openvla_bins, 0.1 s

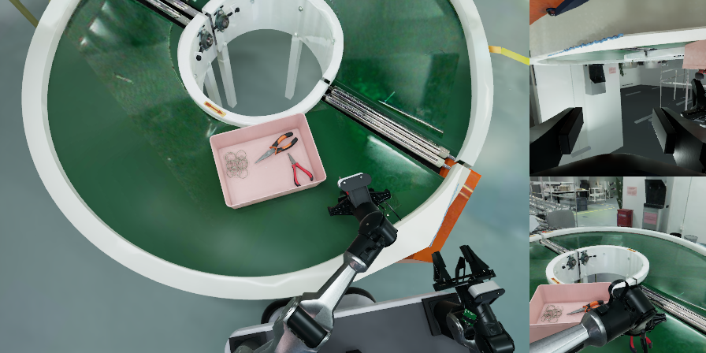R 505 201 855, -22 -88 42, -98 19 -12, 71. L 248 43 905, -1 -32 95, -95 30 9, 31. Camera 996, 0 -27 -96

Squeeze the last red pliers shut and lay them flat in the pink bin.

128 128 128 128 128 128 255 121 121 122 128 133 140 0
